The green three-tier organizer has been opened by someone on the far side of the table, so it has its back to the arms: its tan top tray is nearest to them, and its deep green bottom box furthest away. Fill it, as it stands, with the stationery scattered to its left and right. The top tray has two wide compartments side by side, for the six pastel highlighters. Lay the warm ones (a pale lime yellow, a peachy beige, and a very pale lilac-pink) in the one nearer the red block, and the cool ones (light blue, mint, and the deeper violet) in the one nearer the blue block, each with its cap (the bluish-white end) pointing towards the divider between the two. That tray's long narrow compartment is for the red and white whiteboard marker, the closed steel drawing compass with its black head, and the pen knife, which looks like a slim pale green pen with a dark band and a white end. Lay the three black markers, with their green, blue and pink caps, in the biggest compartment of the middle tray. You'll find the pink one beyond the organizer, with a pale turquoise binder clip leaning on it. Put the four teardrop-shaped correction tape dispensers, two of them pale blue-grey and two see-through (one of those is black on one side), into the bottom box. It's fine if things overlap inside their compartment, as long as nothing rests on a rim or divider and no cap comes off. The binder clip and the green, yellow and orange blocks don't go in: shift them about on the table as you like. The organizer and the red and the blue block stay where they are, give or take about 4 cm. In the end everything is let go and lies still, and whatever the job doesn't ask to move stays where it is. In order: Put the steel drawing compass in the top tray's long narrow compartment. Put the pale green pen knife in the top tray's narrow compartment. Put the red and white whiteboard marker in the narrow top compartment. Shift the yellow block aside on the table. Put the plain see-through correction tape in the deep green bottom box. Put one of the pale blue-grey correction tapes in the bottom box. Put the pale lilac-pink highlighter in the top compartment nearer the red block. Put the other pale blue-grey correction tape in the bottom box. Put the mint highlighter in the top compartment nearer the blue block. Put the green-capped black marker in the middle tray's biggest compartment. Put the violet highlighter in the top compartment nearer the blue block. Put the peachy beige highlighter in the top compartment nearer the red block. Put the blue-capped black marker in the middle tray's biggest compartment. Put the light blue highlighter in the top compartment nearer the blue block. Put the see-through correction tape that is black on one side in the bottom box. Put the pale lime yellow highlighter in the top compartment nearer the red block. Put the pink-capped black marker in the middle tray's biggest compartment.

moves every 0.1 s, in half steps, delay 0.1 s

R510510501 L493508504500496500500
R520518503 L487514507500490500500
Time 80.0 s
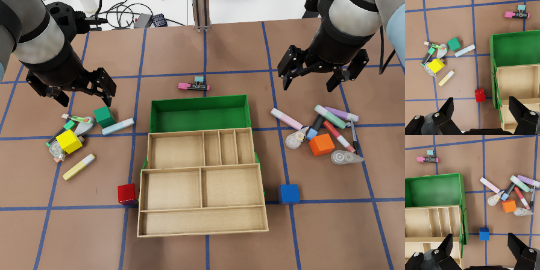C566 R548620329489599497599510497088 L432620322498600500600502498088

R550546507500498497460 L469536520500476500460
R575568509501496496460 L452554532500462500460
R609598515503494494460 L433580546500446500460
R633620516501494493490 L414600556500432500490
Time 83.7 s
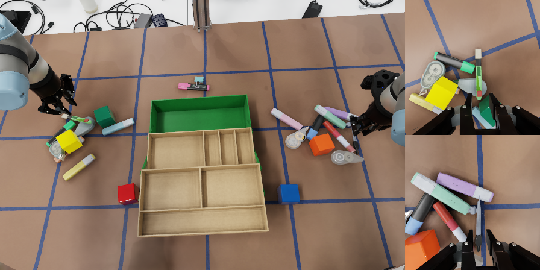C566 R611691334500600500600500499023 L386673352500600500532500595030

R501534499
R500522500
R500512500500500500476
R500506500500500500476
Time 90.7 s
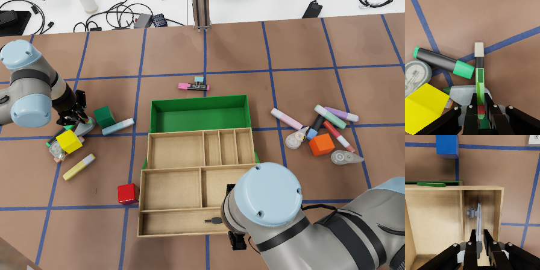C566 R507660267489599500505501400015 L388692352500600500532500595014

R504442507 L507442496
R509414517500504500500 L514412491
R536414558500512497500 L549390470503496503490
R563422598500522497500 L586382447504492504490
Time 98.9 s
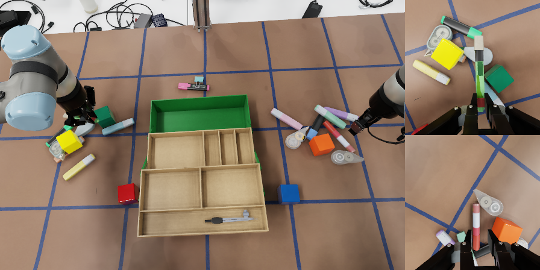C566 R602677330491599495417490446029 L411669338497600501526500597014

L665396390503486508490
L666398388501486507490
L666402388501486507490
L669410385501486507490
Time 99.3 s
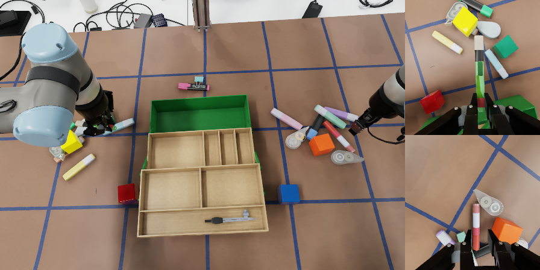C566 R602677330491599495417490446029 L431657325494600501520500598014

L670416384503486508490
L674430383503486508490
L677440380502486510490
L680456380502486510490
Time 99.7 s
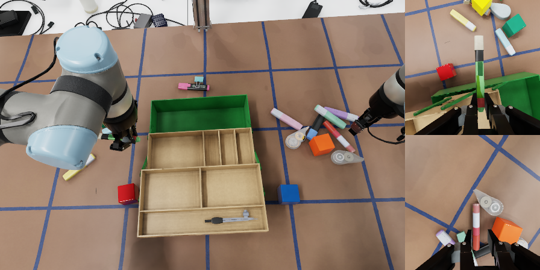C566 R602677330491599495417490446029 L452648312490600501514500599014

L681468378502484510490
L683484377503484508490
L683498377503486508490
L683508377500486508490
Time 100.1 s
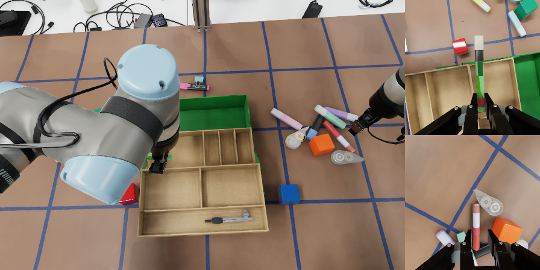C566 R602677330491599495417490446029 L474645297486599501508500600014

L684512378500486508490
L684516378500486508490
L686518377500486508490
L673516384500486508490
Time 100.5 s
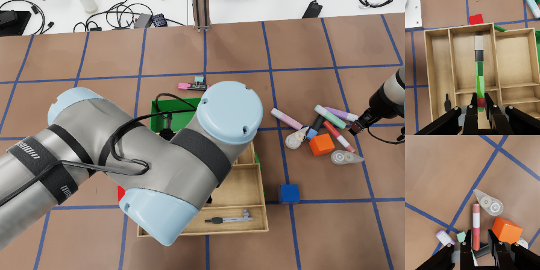C566 R602677330491599495417490446029 L496647283483599500502501600014

L659516393501488507490
L627512414500490506490
L597510433501492504490
L563506456
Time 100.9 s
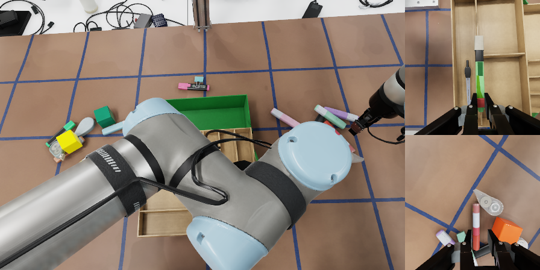C566 R602677330491599495417490446029 L514649271480598499497500600014

L538502473
L520500486
L510498493
L506498497
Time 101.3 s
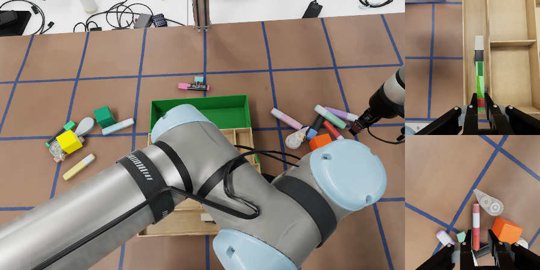C566 R602677330491599495417490446029 L519649268479598499496500600014

hold
hold
L497498503
L496500504
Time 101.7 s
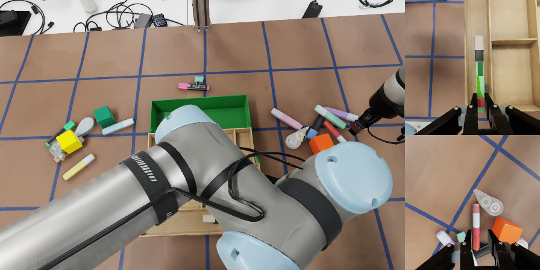C566 R602677330491599495417490446029 L519649267479598499495500600014

L497500503
L497500503
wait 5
R500510500 L500512497
R501522499 L500524497
R501548496 L500538497
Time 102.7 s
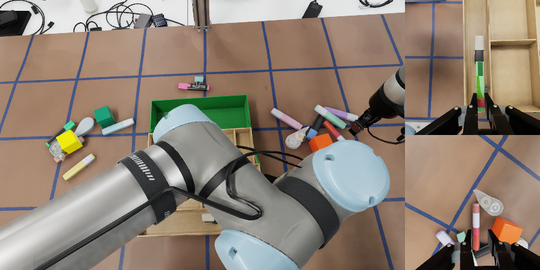C566 R602678330491599495417490446029 L519649268479598499496500600014

R501572496 L500550497
R500582494 L500554497
R499586493 L500552497
R497576494 L501538499
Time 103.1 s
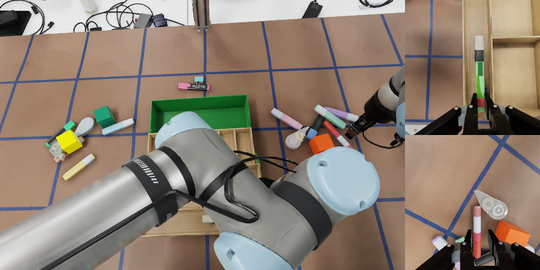C566 R602685330491599495417490446029 L519654268480598499495500600014

R496564496 L501526499
R497550497 L501516499
R497542497 L501510499
R499528499 L500506500
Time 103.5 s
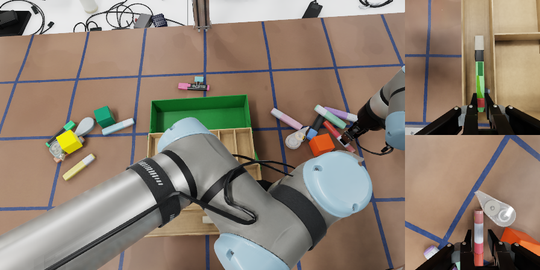C566 R602693329491599495417490446029 L519657268480598499495500600014

R497518500 L500504500
R497510500500498500471 L500504500499500501514
R499506501500498500471 L500502500499500501507
R499504501500498500471 L500500500499500501507
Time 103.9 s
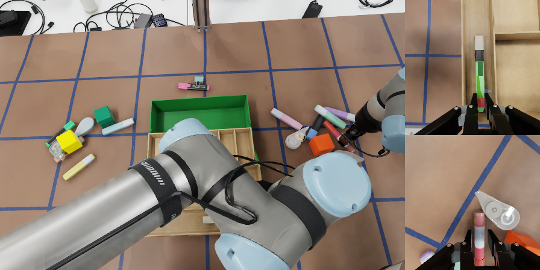C566 R602696329491599495417490446029 L519658267479598499495500600014

L500498500500500500507
R500502500500500500482 L500498500500500500507
R500500500500500500483
R500500500500500500483
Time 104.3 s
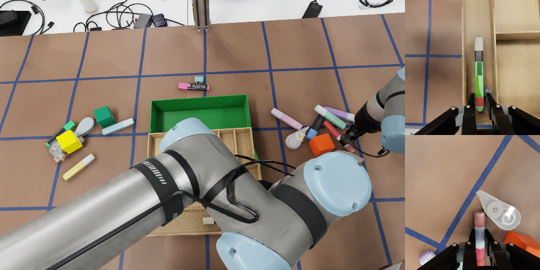C566 R602696329491599495417490445017 L519658267479598499495500600021

hold
R501488501 L500484500
R501474501 L500472500
R497438500 L473452513501498499500
R493404499500496500490 L448438524501494496500
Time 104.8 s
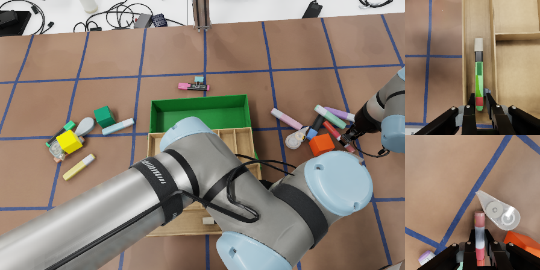C566 R601695329491599494417489445017 L519656267479598499495500600021

R460376483501486499490 L400442545503488494500
R428358465501476499490 L361452562503484494500
R395350447503468497490 L331464575504480493540
R374346435503462497490 L313472582504478493540
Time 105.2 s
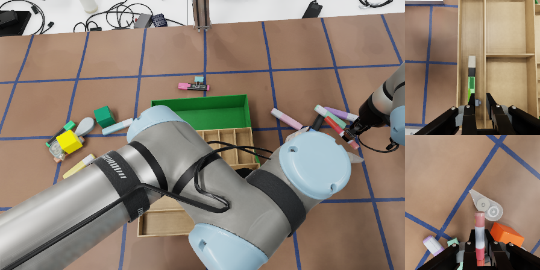C566 R596680326492599494421489440017 L507650273481598499491499600021

R359352426504460496490 L304476585506476491540
R348358418504458496490 L300478587506476491540
R339372412504456496490 L299484588506476491540
R332382408504454496490 L299488588506476491525
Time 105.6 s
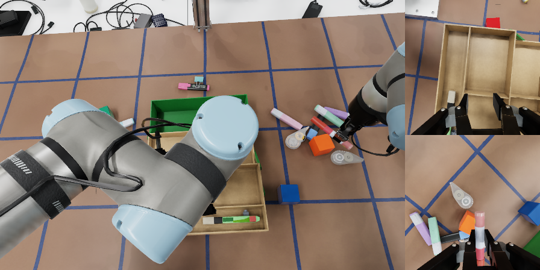C566 R579663318494600494432492428017 L483646284484599499481498598059

R325402404503454497490 L299496588506476491510
R320416401503454497490 L296504588506476491508
R314436398503454497490 L297516587506476491500
R310452397504454499490 L297526587507474490500
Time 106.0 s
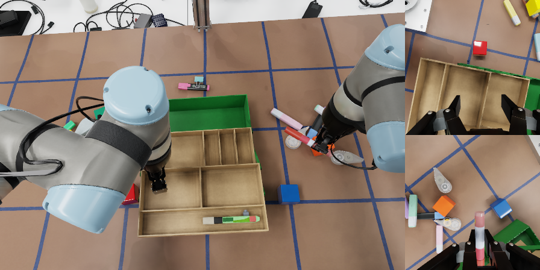C566 R557651307496600494447493416017 L459646295488599500471496596068

R307468394506456497490 L300538587507474490500
R304480394504456499490 L301548585508474491500
R304490391504456499490 L304560585507476493500
R304494391504456499490 L306568584507476493500
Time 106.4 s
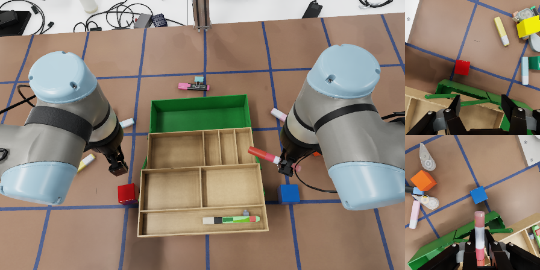C566 R534648295498600495464495407017 L435650306492600502461495592068

R302496393504456499490 L306574584507476493500
R301496394506458500490 L308578584507476493500
R301496394506458500490 L308580584507476493500
R301496394506458500490 L308582584507474493500
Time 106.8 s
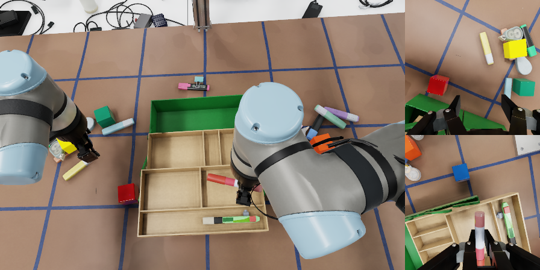C566 R510648282499600497481497402017 L412659317494600504452493587068

R312496400506460500490 L321576577507476493500
R325496407506462500490 L332572571508478494500
R359496426504470499490 L366556556507482496500
R391496443503476500490 L397544545506486497500
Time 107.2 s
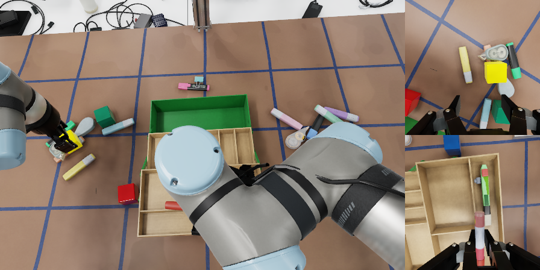C566 R488648270500600499498499400017 L391668326496600507443492582068

R428496462503484500490 L432530529503492497500
R457496478501490501490 L461518517
R477496489 L479510510
R487496496 L489506506
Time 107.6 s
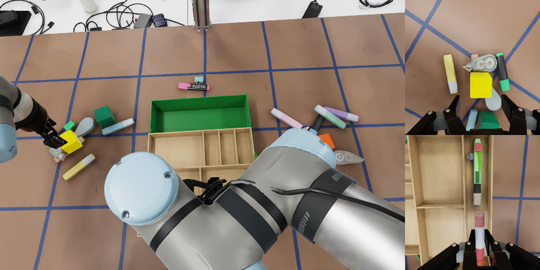C566 R480648266500600500504500400017 L383671329497600508440492580068

R493498499 L494504503
R494498500
R497498500
hold
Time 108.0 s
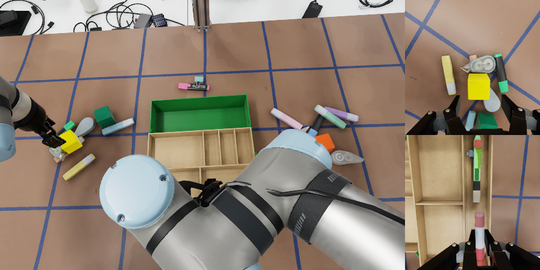C566 R479648266500600500505500400017 L383671329497600508440492580068

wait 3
R504510501 L503510500499500504500
R506520503 L503522500496500507500
R506536503 L501546501496500510500
R507552501 L501568501494502511500
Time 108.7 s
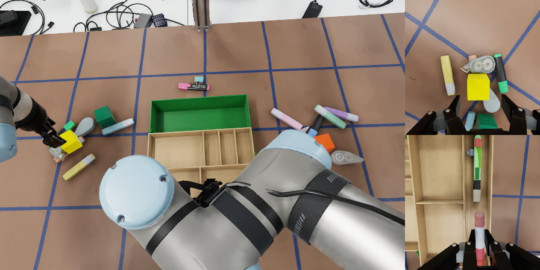C566 R479648266499600500505500400017 L383673330495600507440491580068

R504558501 L499570501494502509500
R504560501 L499566501497500506500
R503554500 L497558500
R503548500 L497550500
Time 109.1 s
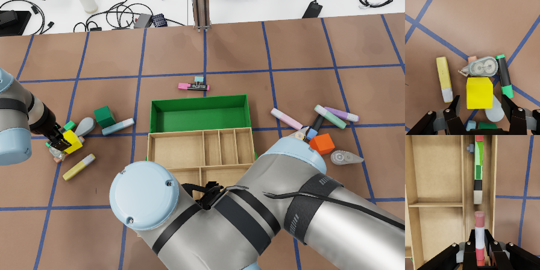C566 R479655266499600500505500400017 L382681330492600506441491580068

R503536500 L497548500
R503524500 L497546500
R503516500 L497542500
R503510500 L497538500
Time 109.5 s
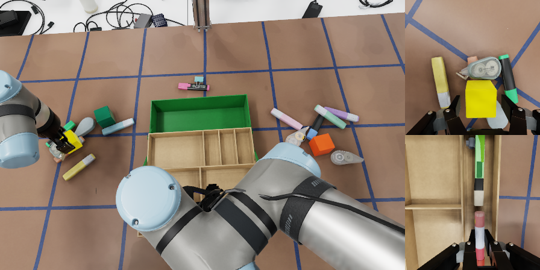C566 R479658266499600500505500400017 L382686330492599506441490580068

R504506499 L497528500
R504506499 L497518500
R503504500500498497514 L499512499499500501460
R503504500500498497505 L499508499499500501460
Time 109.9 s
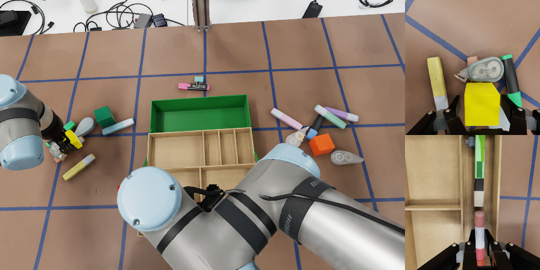C566 R479659266499600500505500400017 L382689331492599506441490580068

R500502500501500499505 L500504497499500501460
R500500500500500500505
L501502499500500500460
L501500499500500500460
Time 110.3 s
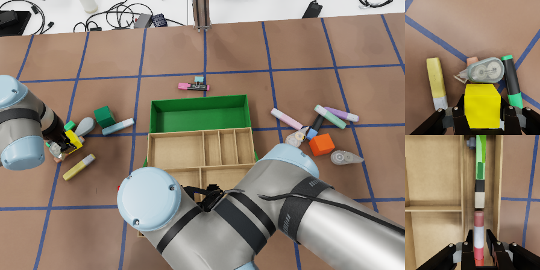C566 R480659266500600500505500400022 L382690330491599506441490580050

L501500499500500500460
L501500499499500499460
hold
R500486500 L501488499
R500474500 L503474497
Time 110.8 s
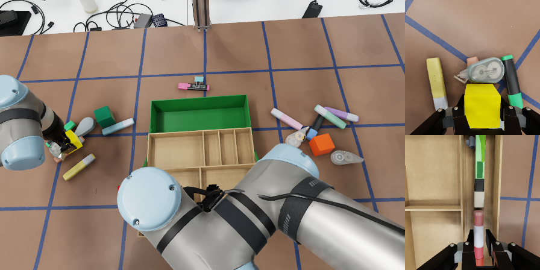C566 R480659266500600500505500400022 L382690330491599505441491580050

R507446504 L500440494
R514420506 L496406493
R560428525501502499500 L449406467500500497490
R604440546501504499500 L402416443499500493490
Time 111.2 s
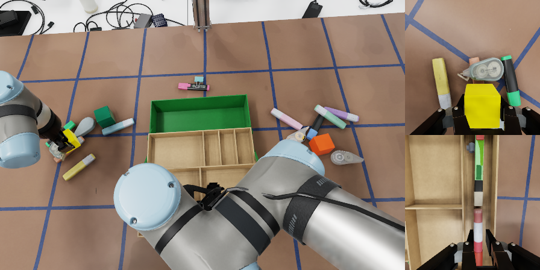C566 R481653266500600500505500400022 L382683329492600504441492580050

R645462564501506499538 L361454419496500490490
R676480575499508499538 L334490404494500489490
R692494579499508499538 L334520404493500487490
R700500582499508499538 L339540407494500489490
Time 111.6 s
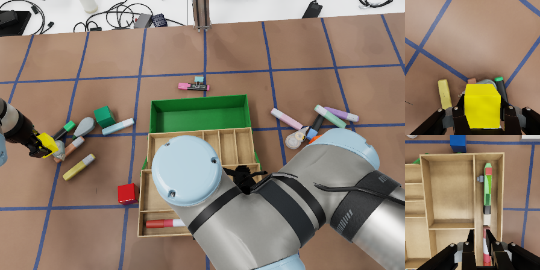C566 R498648274500600500502500400034 L365679320496600502441496580050

R703508582499508499526 L372540425496500490490
R704514583500508500511 L400538441496500493490
R703524582500508500500 L436526462
R703532582500508500500 L460516478
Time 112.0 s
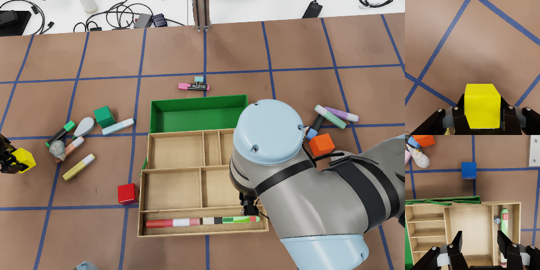C566 R522649285500600500499500400060 L350683311499600500440500580050

R702544580500508500500 L479508487
R699552580500508500500 L489504494
R697564579500508500500 L494500497
R694574579500508500500
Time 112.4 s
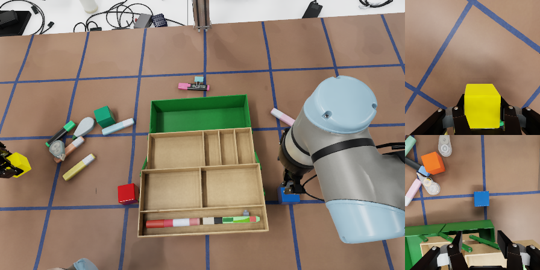C566 R543653294500600500496500400060 L348685309500600499440500580050

R692584576499510499500
R690590575499510499500
R687594575499510499500
R687596575499508499500
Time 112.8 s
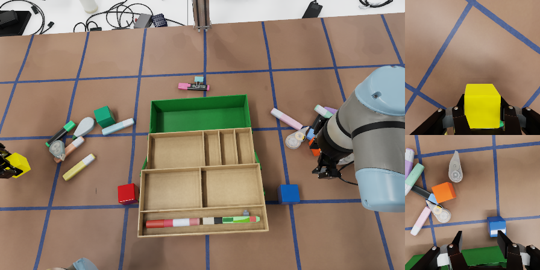C566 R568663305500600501491501400060 L347685309500600500440500580050

R675590568500508500500
R662584564499506501500
R629568548
R601552537499504501500
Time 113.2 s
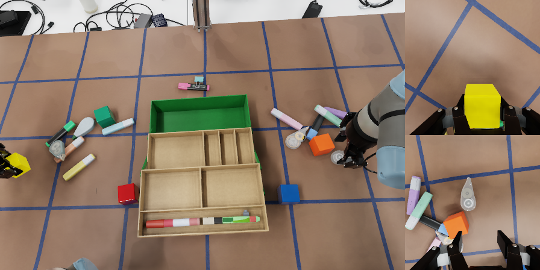C566 R588674313500600500488500401060 L347684309500600500440500580050

R565534525
R540520514
R521512507
R511506503
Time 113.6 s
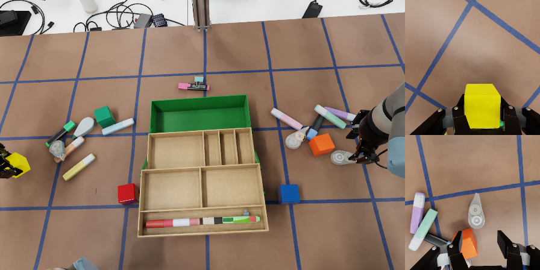C566 R596677316500600500487500401060 L348684309500600500440500580050

R507504501
R504502501
hold
hold
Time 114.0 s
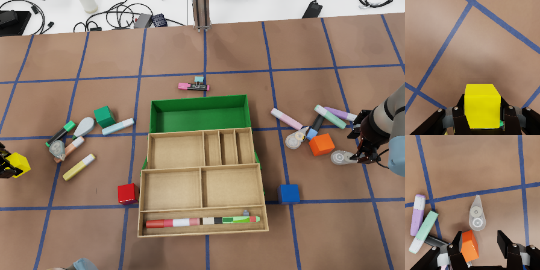C566 R596678316500600500487500401060 L348684309500600500440500580050

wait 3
R499512499 L499512501
R499522499 L499522501
R497550500501502499500 L499538501
R496576499 L501550499
R496586499 L501550499
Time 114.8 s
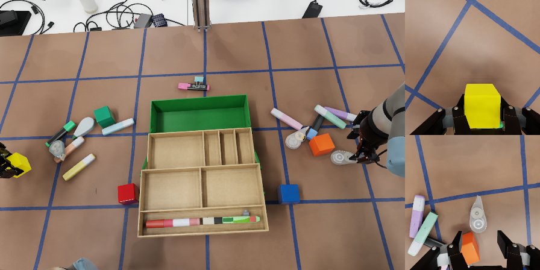C566 R597681317500600500487500401060 L347687310500600500440500580050

R496590499 L501548499
R497578497 L501536499
R497566497 L501524499
R497552497 L503514497
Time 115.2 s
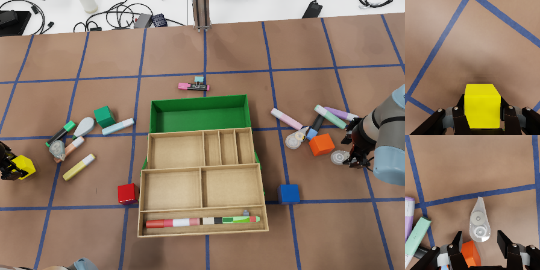C566 R597691317500600501486501401060 L347692310500600500440500580050

R497544497 L503508497
R497530497 L503504497
R497520497
R497512497499502501460 L500500500501500499517
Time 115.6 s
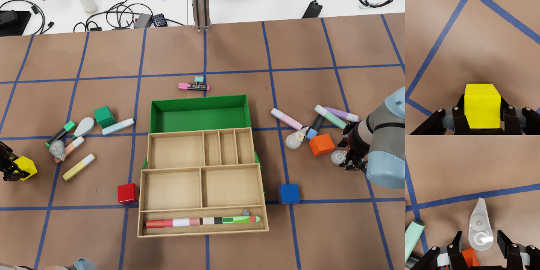C566 R597696317500600501486501401060 L347693309500600500440500580050

R497508497499502501460 L500500500501500499516
R497504497500502500460 L500500500501500499516
R497502497 L499498501501500499516
R497502500500500500460 L499498501500500500516
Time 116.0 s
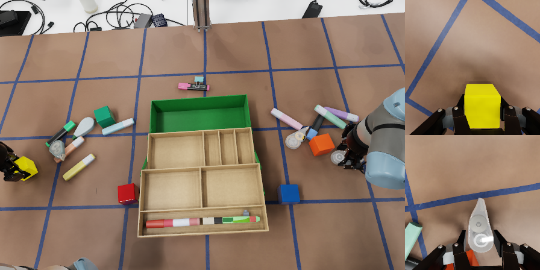C566 R597697317500600500486500401045 L348693309501600500440500580056

R499500499500500500460
R499500499499500499460
R499500499499500499460
R499486499 L500486500
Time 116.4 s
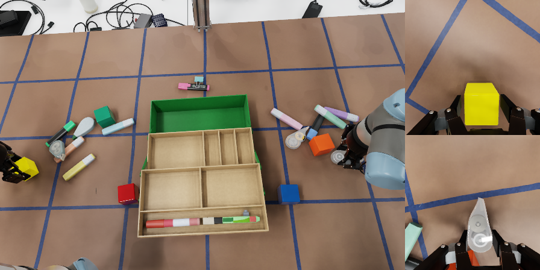C566 R597697317500600501485501401042 L347693309501600500440500580066

R499472499 L500472500
R497436500 L503444503501506499500
R497400503500498500490 L506420508503512497500
R475364512500486500490 L520424528506544489500
